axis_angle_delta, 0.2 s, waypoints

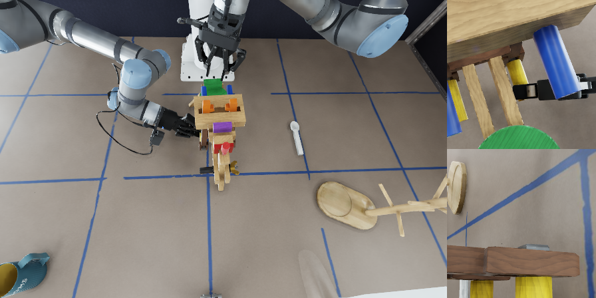R 447 -25 62, 19 88 -44, -3 -44 -90, 34. L 371 27 285, 12 -17 -98, -27 -95 14, 42. Camera 807 5 703, -41 7 -91, 6 100 5

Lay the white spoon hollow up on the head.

right position: 0.0 -0.3 0.2; rotation: -0.21 -0.97 -0.13 0.1; gripper: 3.4
left position: 0.0 0.0 0.0; rotation: 0.67 0.70 -0.26 0.1
